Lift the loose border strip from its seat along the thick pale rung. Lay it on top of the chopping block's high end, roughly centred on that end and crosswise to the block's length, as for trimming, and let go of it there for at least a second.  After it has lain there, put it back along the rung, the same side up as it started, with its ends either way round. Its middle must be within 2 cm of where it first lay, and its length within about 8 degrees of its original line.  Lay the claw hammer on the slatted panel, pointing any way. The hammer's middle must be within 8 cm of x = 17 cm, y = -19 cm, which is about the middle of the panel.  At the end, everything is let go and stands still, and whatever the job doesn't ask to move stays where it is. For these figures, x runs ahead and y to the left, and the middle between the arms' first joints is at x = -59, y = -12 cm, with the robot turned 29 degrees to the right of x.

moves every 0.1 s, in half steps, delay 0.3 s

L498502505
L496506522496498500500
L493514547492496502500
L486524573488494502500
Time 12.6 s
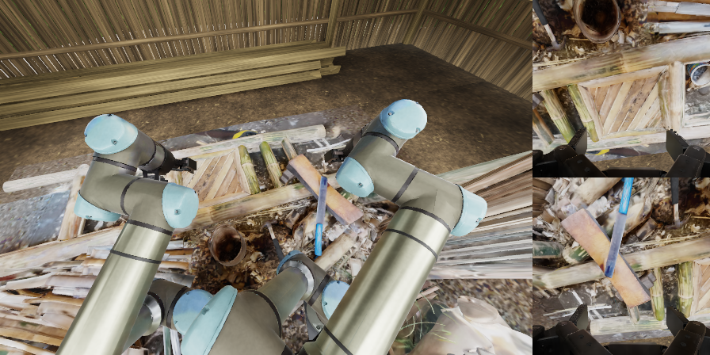C551 R563629370496588548400499493087 L427629361497588547400501493088

L477536595486494503500
L464554613482492500500
L452574629480490501500
L438598636478490500500
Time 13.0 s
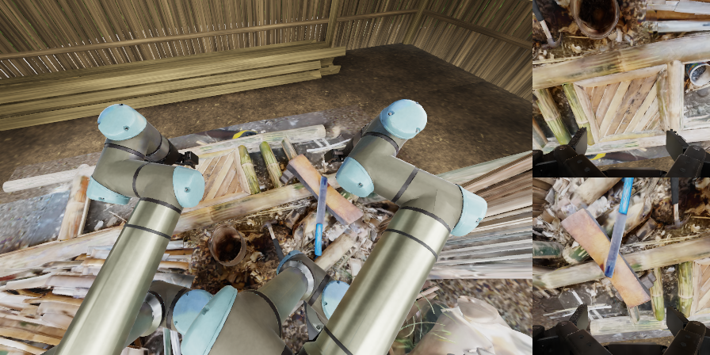C551 R563629370496588548400499493087 L425632370495591542400499490088

L424620639477490499500
L407644634476488497500
L396664624477488494500
L388680610477488494500
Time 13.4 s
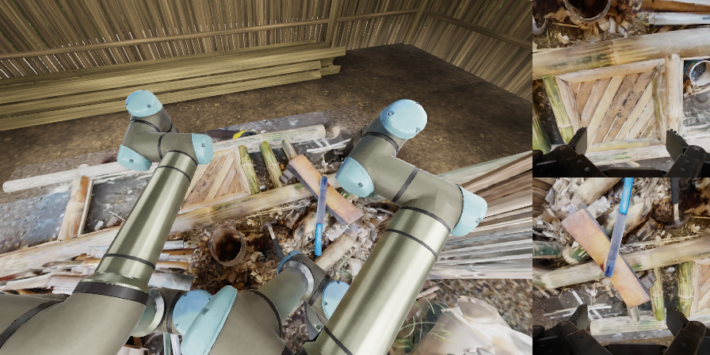C551 R563629370496588548400499493087 L416647394493595530401497485088

L383690592478488493500
L385694569480488492500
L392688547483490493500
L403672530485492492500
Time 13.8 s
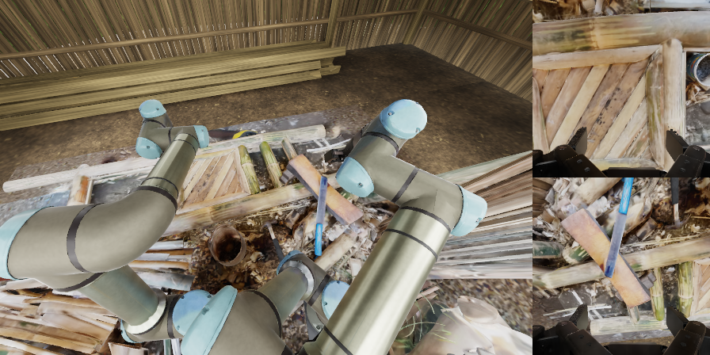C551 R563629370496588548400499493087 L397677416494599515403497478088

L422646518487492493500
L441612508490494494500
L465570502494496497500
L482532500
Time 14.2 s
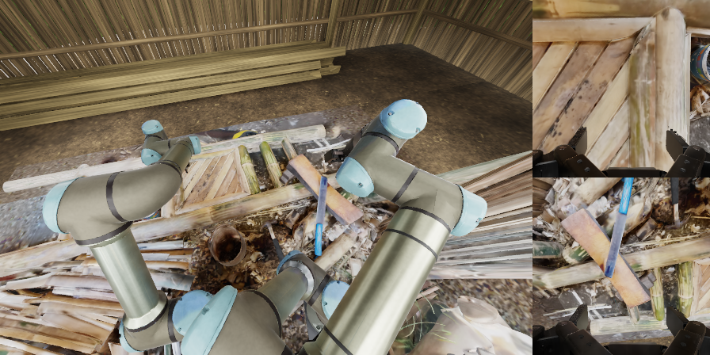C551 R563629370496588548400499493087 L377710425498600503404499472088

L496510500
L498502501
hold
hold
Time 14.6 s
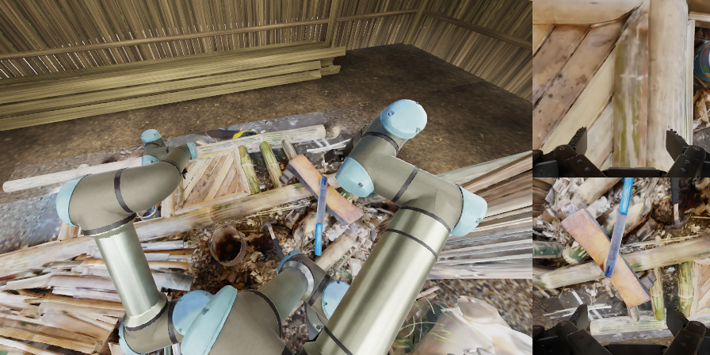C551 R563629370496588548400499493087 L371722425500600500405500469088

R501490497500500500470 L498512501500500500472
R499478494500500500470 L498522501500500500472
R500470491500500500472 L496530502500500500474
R498470492500500500488 L497532499500500500491
R501470493 L496532500
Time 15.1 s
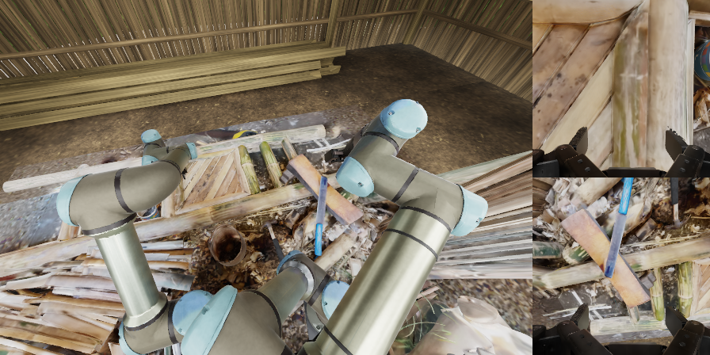C551 R563628370496588548400499493078 L371723425500600500405500469078

R499470494 L497530499
R500480496 L497520499
R500484496 L500512500
R500484496 L500510500
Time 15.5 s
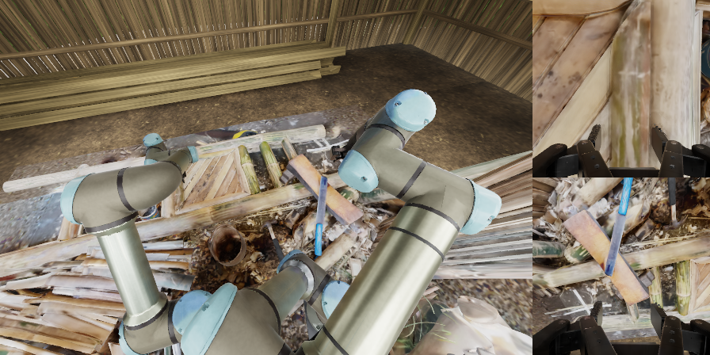C551 R563623368496588548400499493057 L370729426500600500405500469060

R500480496 L500510500
R500482496 L500506500
R501484497 L502504499
R501484497 L502504499
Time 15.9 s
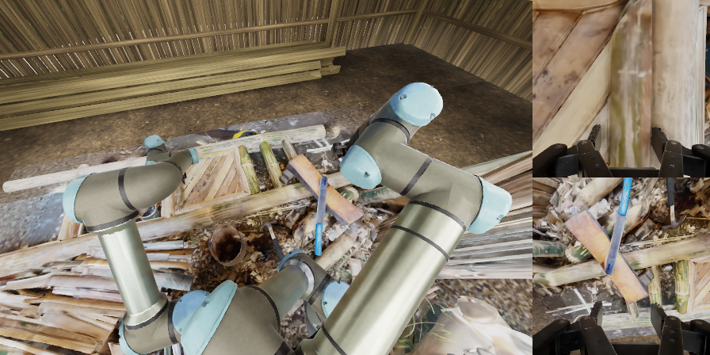C551 R563619367496588548400499493057 L370731426500600500405500469060

R499486498 L502504499
R501486497 L503504501
R501488497 L503504501
R501488497 L505504502
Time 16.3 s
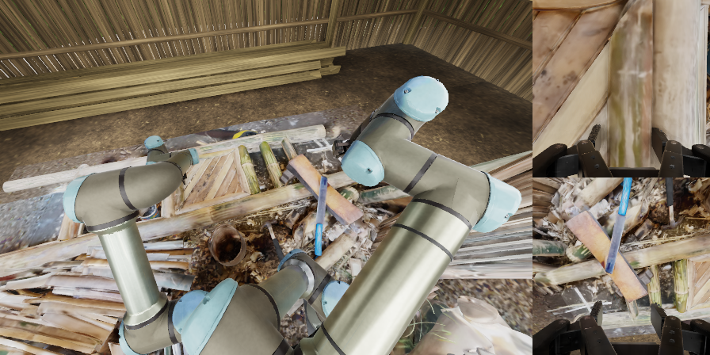C551 R563616366496588548400499493057 L370732426500600500405500469060

R499492498 L505504502
R499492498 L505502502
R500492500 L504502500
R500492500 L503502501
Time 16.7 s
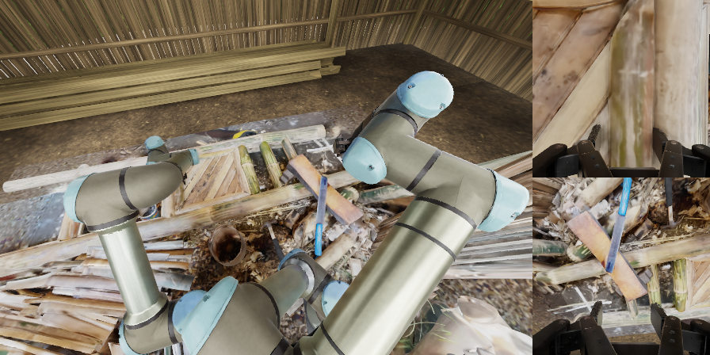C551 R563614366496588548400499493057 L371732426500600500405500469060

R500494500 L503502501
R499494498
R502494499
R502494499 L503502501
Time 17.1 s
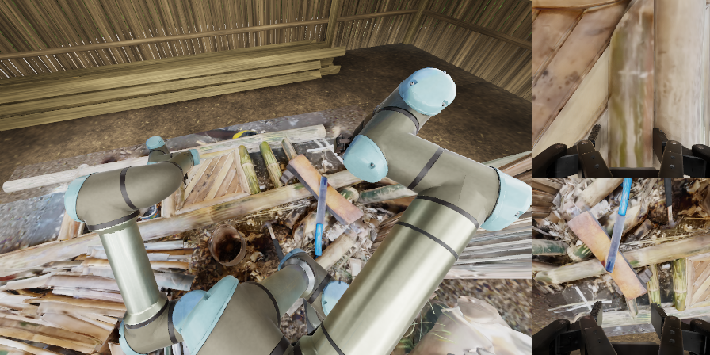C551 R563613365496588548400499493057 L371733426500600500405500469060

R500494500
R499494498
R499494498 L500502500
R500494500 L503504501
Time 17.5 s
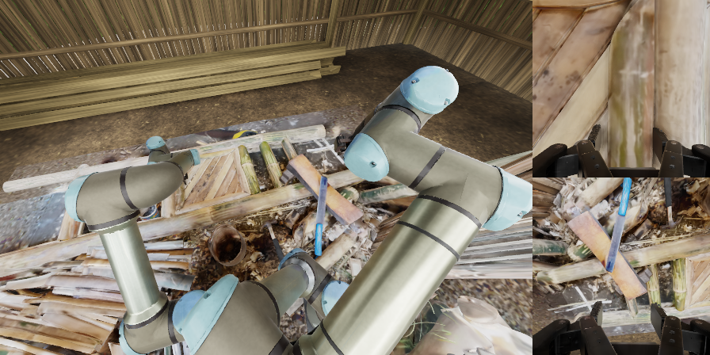C551 R563612365496588548400499493057 L372733426500600500405500469060

R500492500 L503504501
R500494500
R499494498
hold
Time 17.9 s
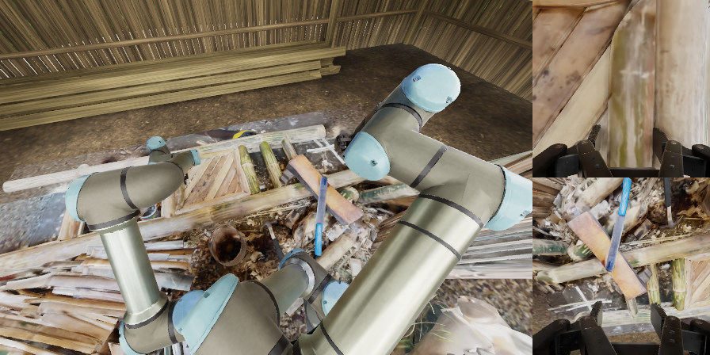C551 R563611365496588548400499493057 L372733426500600500405500469060

hold
hold
hold
R501490497 L502502499500500500460
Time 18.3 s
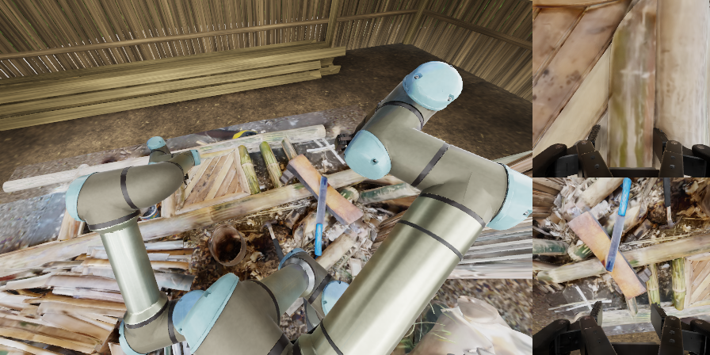C551 R563610365496588548400499493057 L372733426500600500405500469060

R500480496 L500502500500500500460
R501474493 L503500501500500500460
R499476494 L498494496500500500460
R501476493 L499494498500500500460
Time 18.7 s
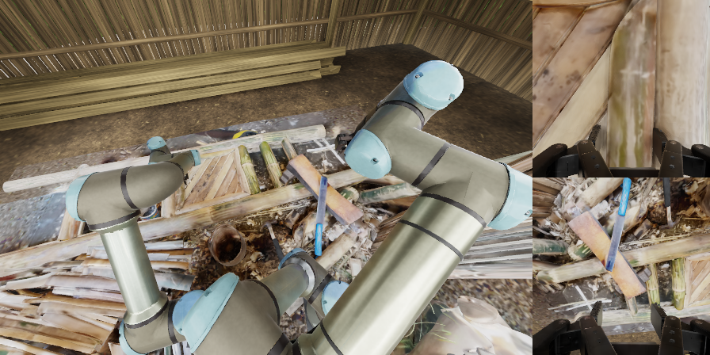C551 R563609364496588548400499493057 L372733426500600500405500469056

R499476494 L499494498500500500460
R501474493 L499488498
R499474494 L499482498
R501474493 L498472501
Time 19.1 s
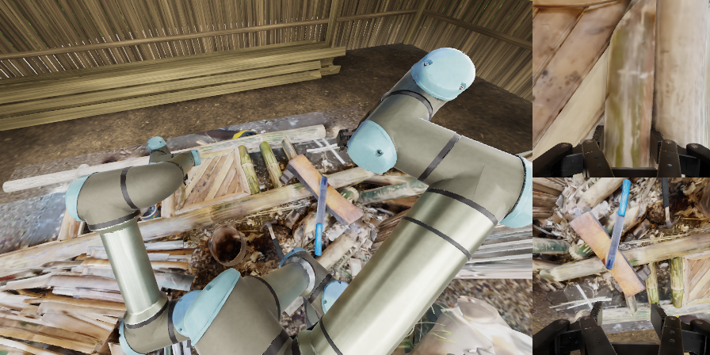C551 R563605363496588548400499493057 L372733426500600500405500470053

R499476494 L496464502
R501476493 L497460504
R499476494 L496460502
R501474493 L496460502
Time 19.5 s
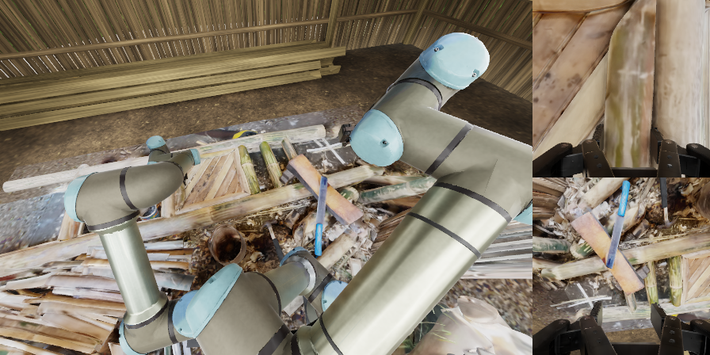C551 R563600362496588548400499493057 L372731425500600499405500470053

R499474494 L496458502
R501474493 L496458502
R501476493 L496460502
R501476493 L496460502
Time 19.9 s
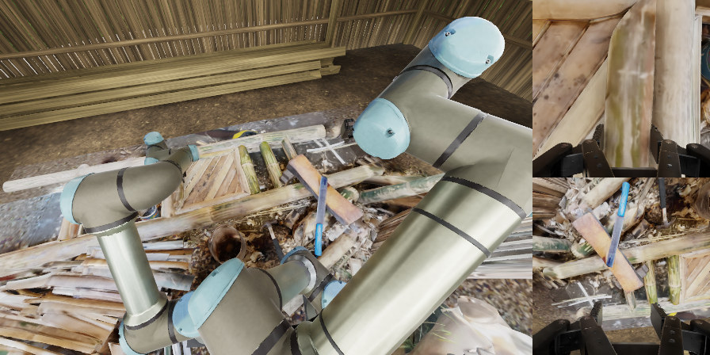C551 R563595360496588548400499493057 L372726425500600499405500470053

R499474494 L496460502
R500484496 L496470502
R499494498 L496482502
L496490502
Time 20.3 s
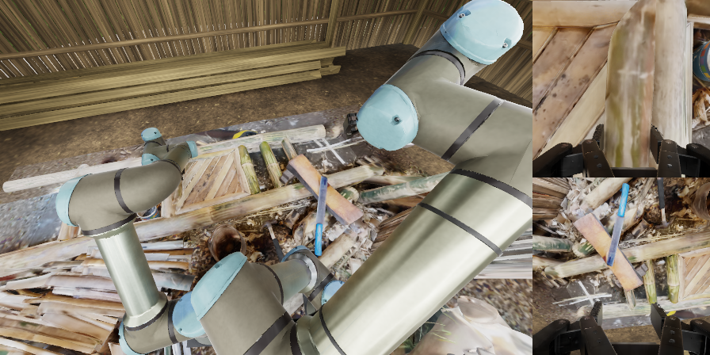C551 R563591359496588548400499493057 L372720425500600499405500470053

L496492502
L498494501
L498496501
hold
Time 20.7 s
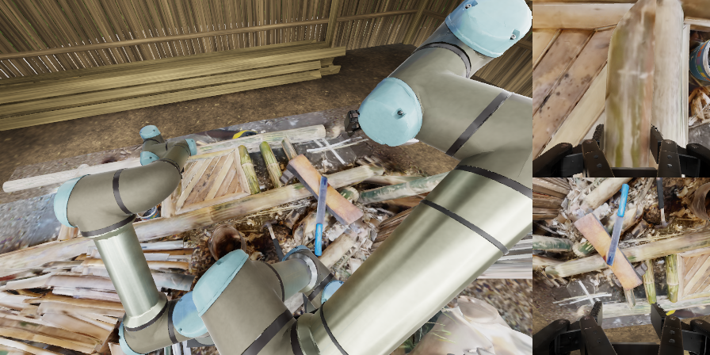C551 R563589359496588548400499493057 L372717426500600500405500470053

hold
hold
hold
L513498507500502500490
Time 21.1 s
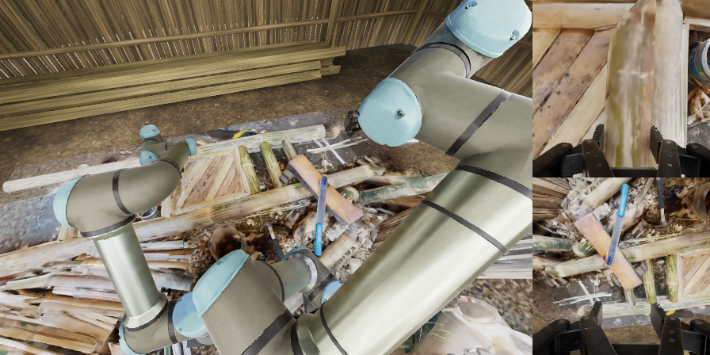C551 R563589359496588548400499493057 L372717426500600500405500470053

L550492530499510503490
L606482564497524506490
L668472593494536510490
L722470605492546511490
L770464603492552515490
L811456591493560517490
L707474550497540511490
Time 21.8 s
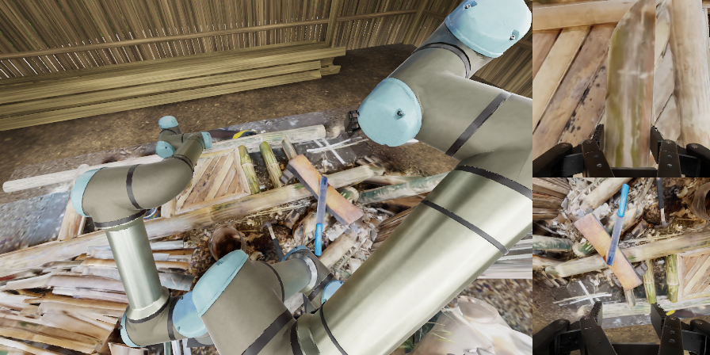C551 R563589359496588548400499493057 L393712438495600498401495485053

L721472534497540511490
L766464517497548515490
L736466512498542514490
L729468489500542513490
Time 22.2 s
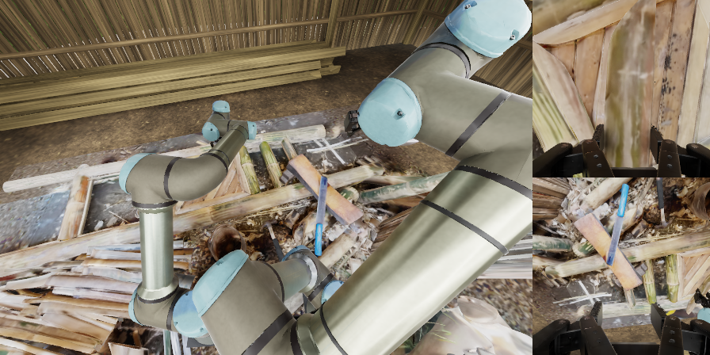C551 R563589359496588548400499493057 L439704452486599498402486517053

L752464468500546513490
L724466471501540511490
L696474456501536511490
L698470442502536512490
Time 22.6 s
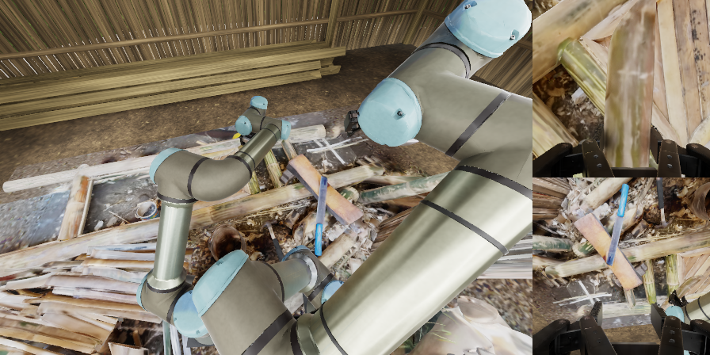C551 R563589359496588548400499493057 L483697453477597503412478542053

L743460421502544512490
L676474431501532511490
L607486453501520506490
L547498478500510504490
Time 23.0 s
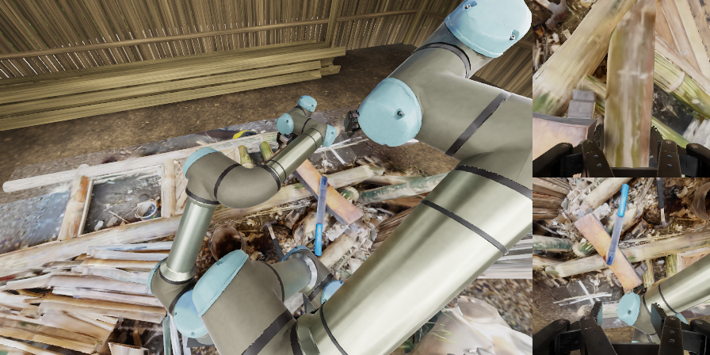C551 R563589359496588548400499493057 L525689444472595511428471563053

L512506494
L504506498
L502508499
L502506499
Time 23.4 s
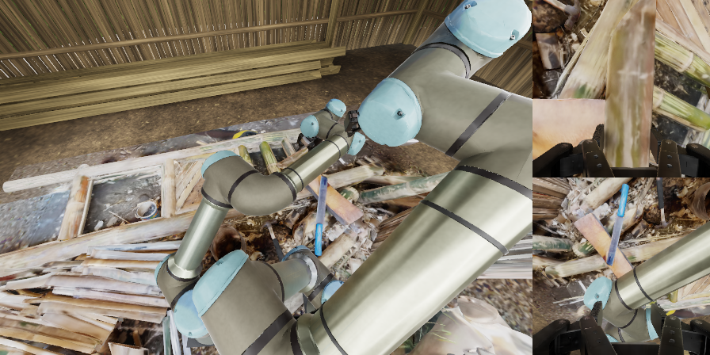C551 R563589359496588548400499493057 L543686437470594515437468571053

L502506499
L502504499
hold
hold
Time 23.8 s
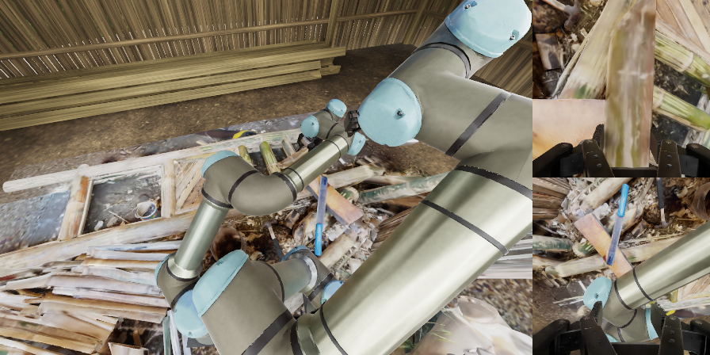C551 R563589359496588548400499493057 L543686437470594515437468571053

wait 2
L500512500
L500522500
L500530500
L500530500
L500520500
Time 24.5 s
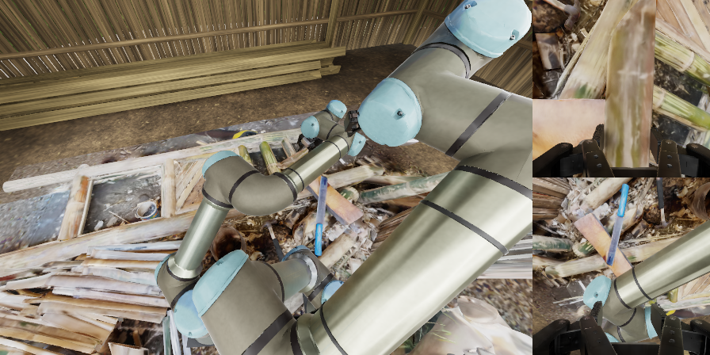C551 R563589359496588548400499493057 L544688437470594515438468571053

L500518500
L502518499
L501520497
L501518497
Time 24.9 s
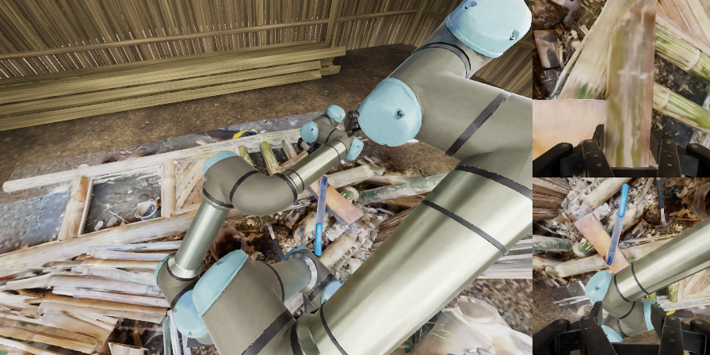C551 R563589359496588548400499493057 L544692437470594515438468571053

L500518500
L500516500
L500514500
L500512500
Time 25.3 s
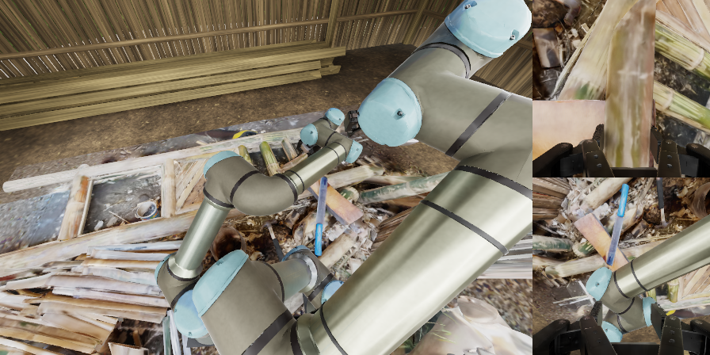C551 R563589359496588548400499493057 L544696436470594515438468571053

L500512500
L500512500
L500510500
L500508500
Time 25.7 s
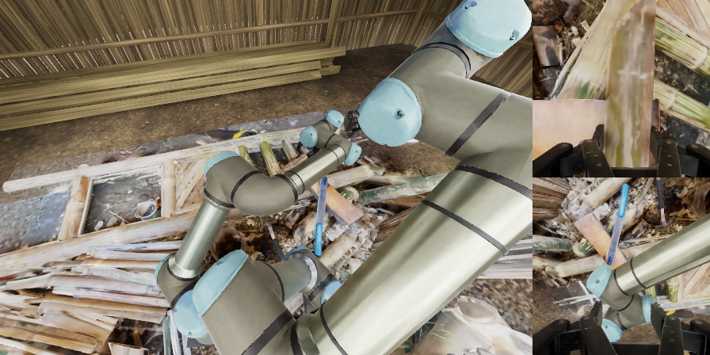C551 R563589359496588548400499493057 L544698436470594515438468571053

L500508500
L500508500
L500506500
L500506500
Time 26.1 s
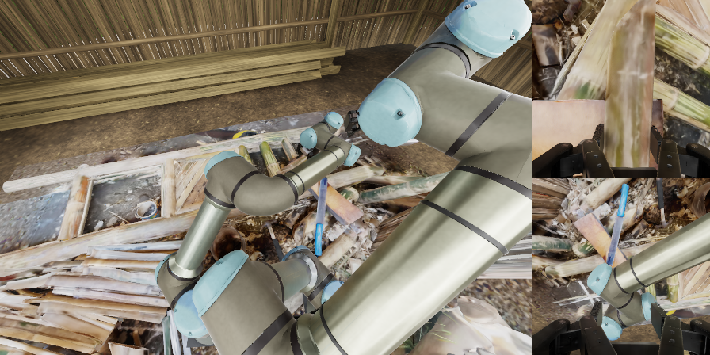C551 R563589359496588548400499493057 L544700436470594515438468571053

L500506500
L500506500
L499506498
L500506500
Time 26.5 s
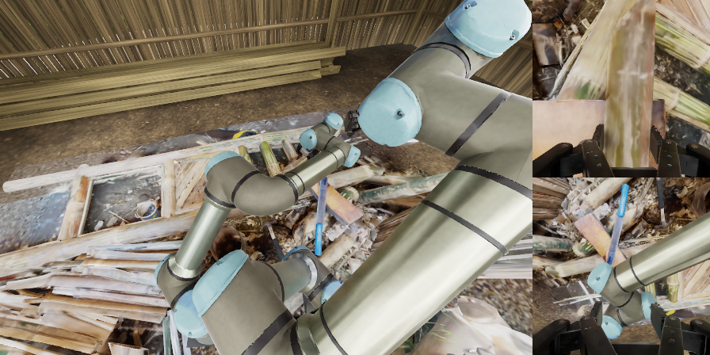C551 R563589359496588548400499493057 L544701436470594515438468571053

L500506500
L500506500
L500504500
L500506500
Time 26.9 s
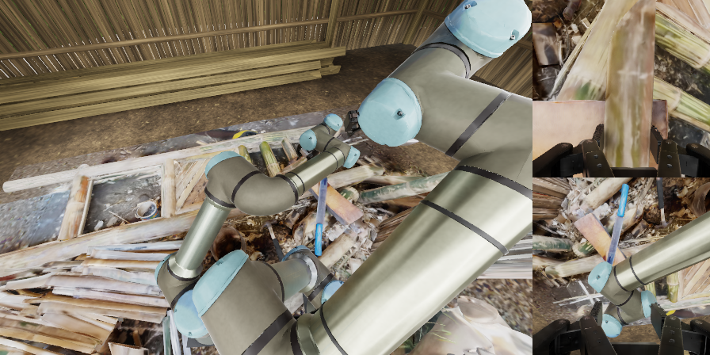C551 R563589359496588548400499493057 L544702436470594515438468572053

L500506500
L500504500
L500502500500500500535
L500500500500500500535
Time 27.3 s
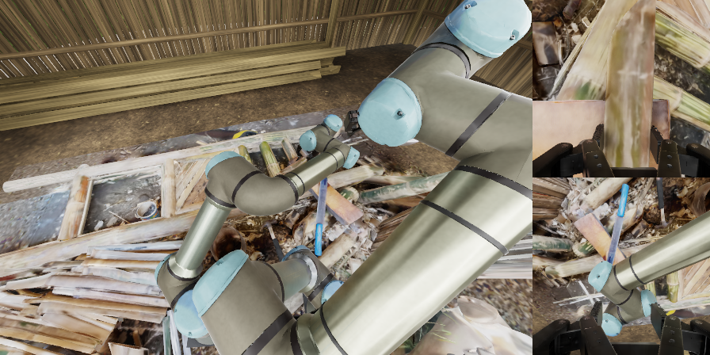C551 R563589359496588548400499493057 L544703436470594515438468571053

L500500500500500500535
L500498500500498500527
L500498500500500500514
hold
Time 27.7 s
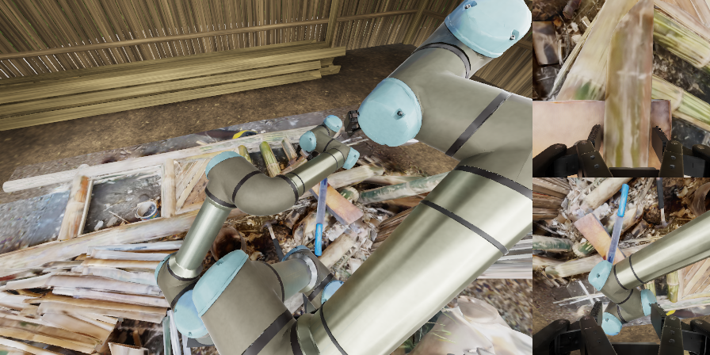C551 R563589359496588548400499493057 L544704436470594515438468571067

hold
hold
hold
hold
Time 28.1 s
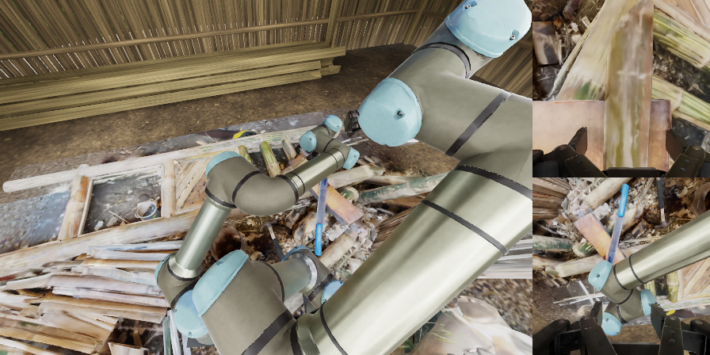C551 R563589359496588548400499493057 L544704436470594515438468572087

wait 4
L500498500500500500460
L500498500500500500460
L500500500500500500460
L501500502500500500460
L501500502500500500460
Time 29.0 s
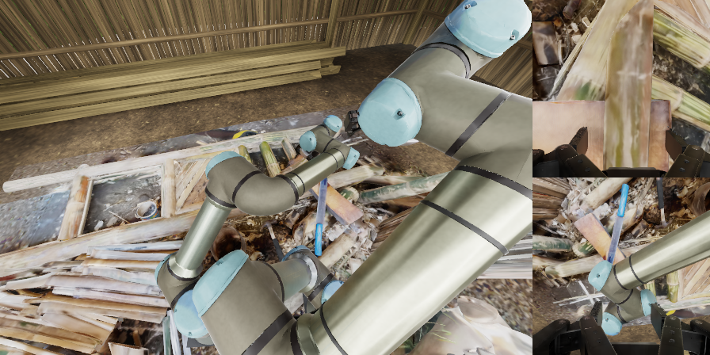C551 R563589359496588548400499493057 L544703436469594515438468572078

L500500500500500500460
L499502498500500500460
L500502500500500500460
L500494500
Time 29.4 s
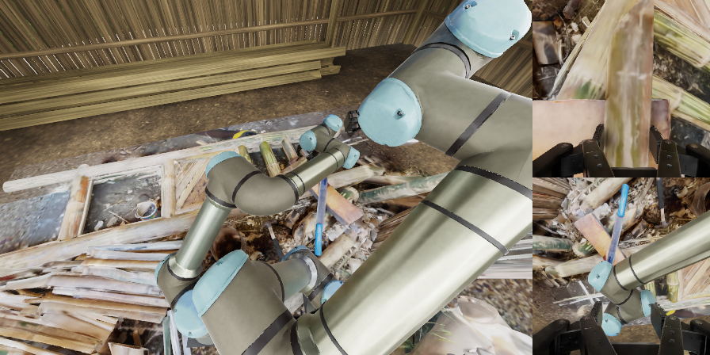C551 R563589359496588548400499493057 L544703436470594515438468571052

L500486500
L500478500
L501470502
L500466500
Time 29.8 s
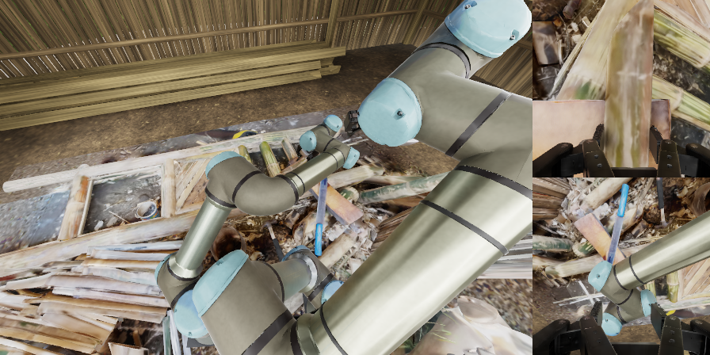C551 R563589359496588548400499493057 L544703436470594515438468572052

L500466500
L500464500
L500466500
L500466500
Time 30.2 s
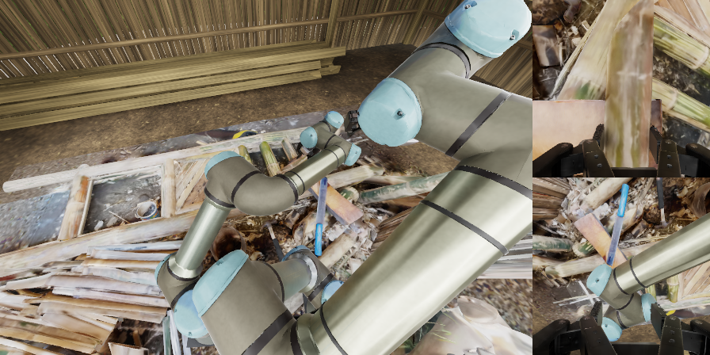C551 R563589359496588548400499493057 L544698436469594515438468572052

L500466500
L500464500
L500464500
L500478500
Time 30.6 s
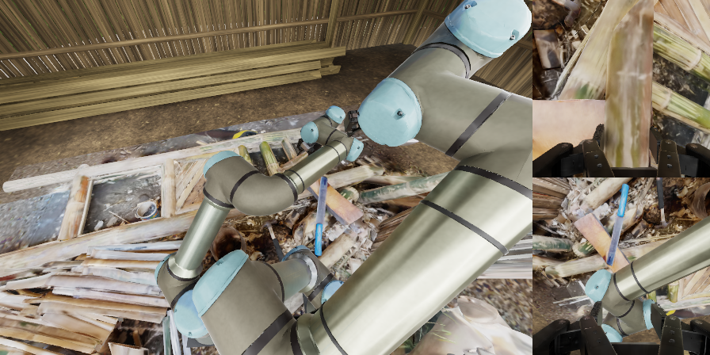C551 R563589359496588548400499493057 L544692436469594515438468572052

L500490500
hold
hold
L486502507500496500490
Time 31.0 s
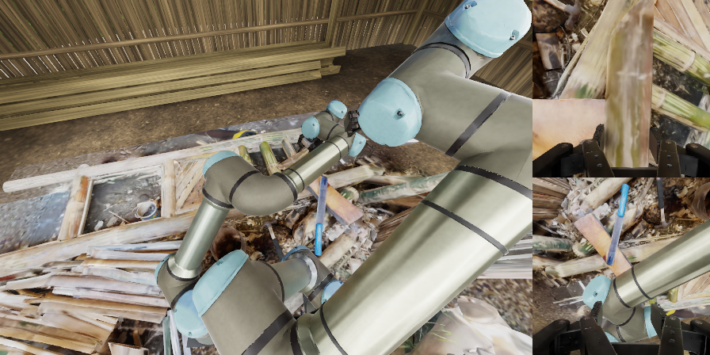C551 R563589359496588548400499493057 L544687436470594515438468572052

L441510526498488496490
L375524554496474493490
L305540572496462488490
L250550578498452488490
L201556568499444485490
L299536539499462489490
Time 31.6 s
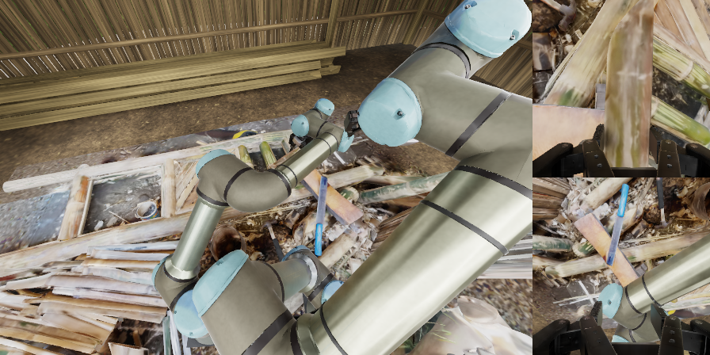C551 R563589359496588548400499493057 L530690443471595511430471565052

L279538522498460488490
L235548507499452485490
L265542503501456488490
L271538480502456487490
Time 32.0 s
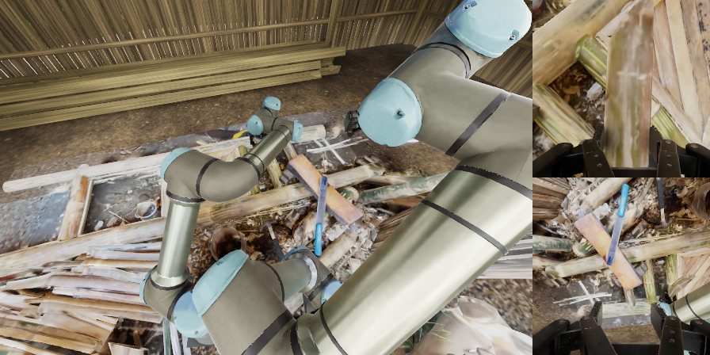C551 R563589359496588548400499493057 L485699453477597502412478542052

L242544454503450485490
L275538457502458487490
L301532443503460489490
L291534424505458488490
